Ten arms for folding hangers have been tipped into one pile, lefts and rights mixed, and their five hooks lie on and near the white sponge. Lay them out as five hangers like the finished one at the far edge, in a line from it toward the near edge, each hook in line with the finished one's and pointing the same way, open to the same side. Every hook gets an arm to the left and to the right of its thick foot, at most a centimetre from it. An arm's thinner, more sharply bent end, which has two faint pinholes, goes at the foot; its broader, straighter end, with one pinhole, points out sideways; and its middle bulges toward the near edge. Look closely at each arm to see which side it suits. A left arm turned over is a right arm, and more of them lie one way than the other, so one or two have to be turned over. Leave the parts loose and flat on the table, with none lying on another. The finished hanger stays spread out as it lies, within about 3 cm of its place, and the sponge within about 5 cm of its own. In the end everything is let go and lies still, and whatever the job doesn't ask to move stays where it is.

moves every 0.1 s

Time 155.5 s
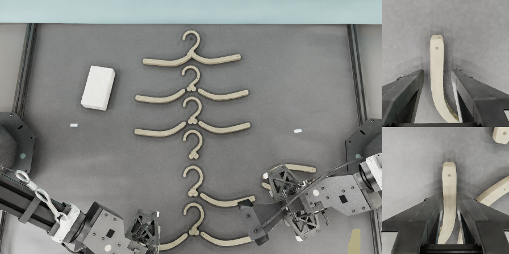C574 R555703262501600500459500591010 L475705238498600500513500599025

R495463501499501504490 L502464501498496497500
R491462503497502507490 L506460501496491494500
R477465509493507517490 L510465508492477489506
R465469516490512526490 L509472515489466486506
R454474524488516535490 L510479524484455483500
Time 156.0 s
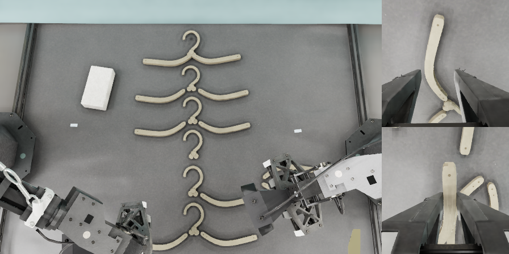C574 R546688265477597493466499594010 L476693240510599493483509598030

R451477528488517540490 L511483529480449482500
R448478530489516543490 L510485530476447482500
R447477530491515545490 L510486530474447482500
R448477530492514545490 L510486529471449483500
R449478530493513544490 L510486528468450483500
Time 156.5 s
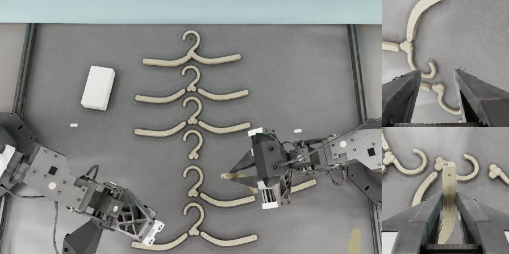C574 R521678276420559491488500599010 L481688251546587481426549546031

R450479531494512544490 L511486530465452483500
R451479530495511544490 L511487531463454483500
R459481527496509539490 L510487532461456484500
R464479524497507535490 L510486532459458483500
R477485517498504523490 L510485531457463482500
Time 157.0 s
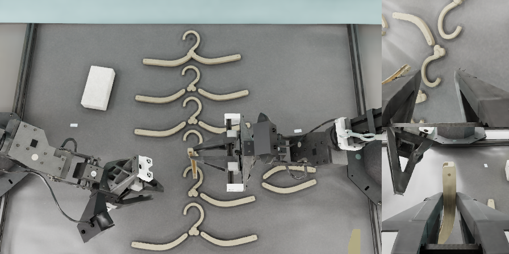C574 R502672285400506500500502600010 L486682264578560481439566457031

R487489511498503514490 L509485531456466481500
R495494506499501506490 L509488532454469481500
R498495504499501503490 L508491532454472481500
R500496504 L507491532453476481500
R501496504 L507490531453480480500
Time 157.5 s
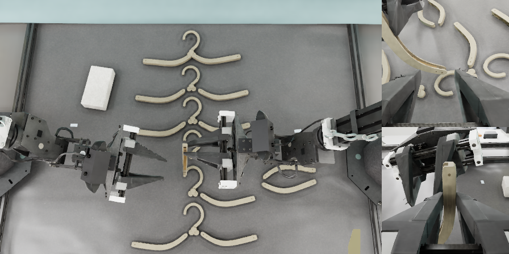C574 R499670286400498501501503600010 L490675279597524491486521403031

R501497504 L510493528460485482500
R501496503 L513494524467489483500
R500498503 L516497516479494489500
R500497503 L520496510488496492500
R500498502 L520497506495498496500
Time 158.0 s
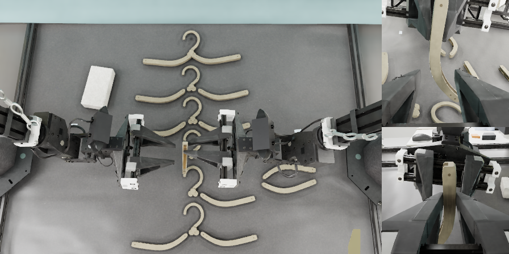C574 R499670287400497501501504600010 L494674287600506498499484401031

L519498504498499497500
L516498503
L513498504
L509498504
L506498503
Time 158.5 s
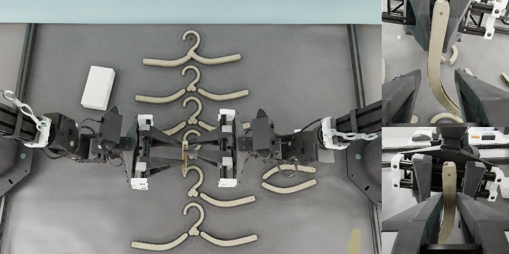C574 R499670287400497502501504600010 L499674287600504498499483401031

L504499503
L504498504
L504498503
L504497504
L502499504
L501499502
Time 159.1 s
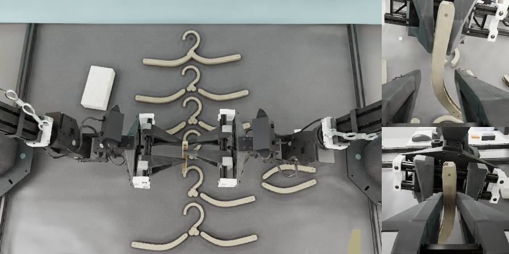C574 R499670287400497502501504600010 L500674288600504499499483402031

hold
hold
hold
hold
L500500500500500500469
L500500500500500500469
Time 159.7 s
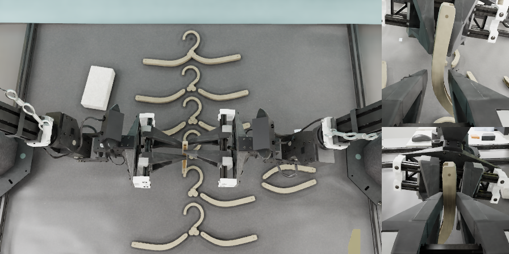C574 R499670287400497502501504600010 L500674288600503499499483402014

L500500500500500500482
L501499500500500500490
L500500500500500500490
L500500500500500500490
R500500499500500500524
R500500500500500500524
R500500499500500500518
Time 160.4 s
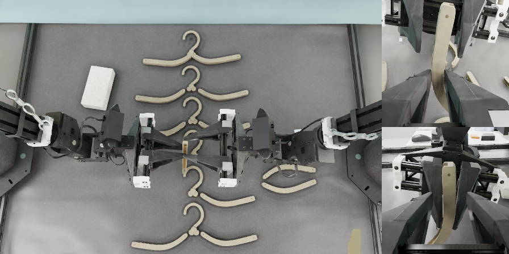C574 R499670287400497502502504600032 L500674288600503499499483402011

hold
hold
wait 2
R510500499
R520501499
R529505498500499496500 L499501499503500502490
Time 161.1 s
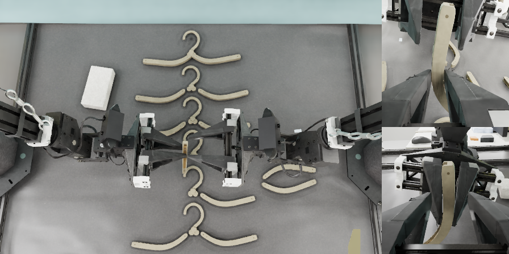C574 R503669288400496502502504600033 L500674288600503499500483402010

R533507496500499492500 L499501498505500503490
R540514492500497481500 L498503494517503508490
R546521488500496472500 L495502491527505512490
R552528483500495462500 L493504485538510517490
R555533480500493457500 L491507481544515520490
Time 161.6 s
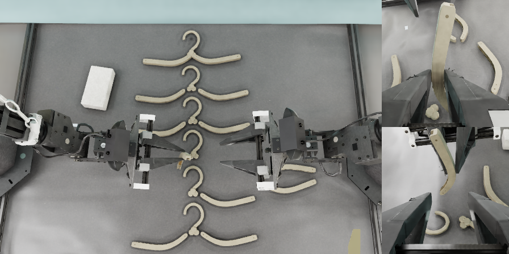C574 R520673284405530498499504600033 L499677284597522496492521403010

R540526485500495468500 L493504485529511514490
R542528486501495466500 L494503485529514513490
R549531483502493460500 L494504484537519516490
R556532481504491454500 L493504481543526519490
R556530481505490453500 L492506479543529520490
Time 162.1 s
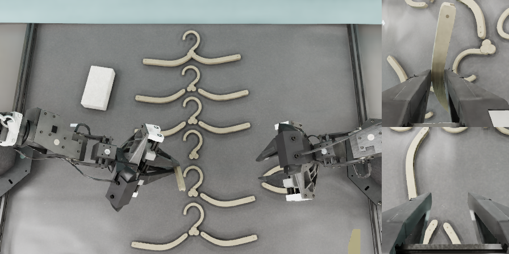C574 R541684278437578492492503600033 L496682277585552491454564438010

R555528482506490453500 L492504480541533519490
R555527482508490454500 L492505480539536519490
R547529484508489460500 L492504481537540519490
R539530487509490466500 L492504481536542519490
R523530492506493477500 L491506479530543520490
